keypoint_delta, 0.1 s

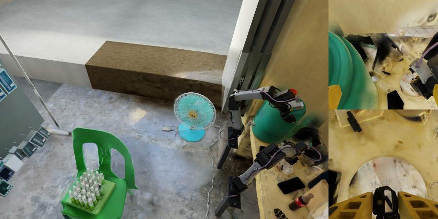R 899 1238 675, 45 86 23, 45 1 -89, 26. L 835 924 821, 81 56 -17, -22 2 -98, 94. Camera 1328, 0 73 69, 100 0 0

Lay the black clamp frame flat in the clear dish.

R486524484525493477501492522 L500500500
